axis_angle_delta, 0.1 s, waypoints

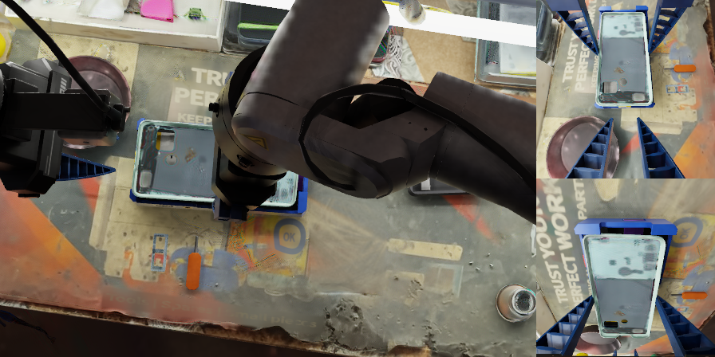R 363 58 38, -2 25 -97, -100 -8 0, 77. L 353 173 55, 4 -57 -82, -100 -8 0, 29. Camera 206 -12 789, 19 3 -98, 14 -99 0

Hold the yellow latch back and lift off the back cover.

right position: 0.0 0.3 0.2; rotation: 0.73 -0.68 0.04 0.3; gripper: 6.7
left position: 0.0 0.0 0.0; rotation: -0.85 -0.52 -0.09 0.4; gripper: 3.1
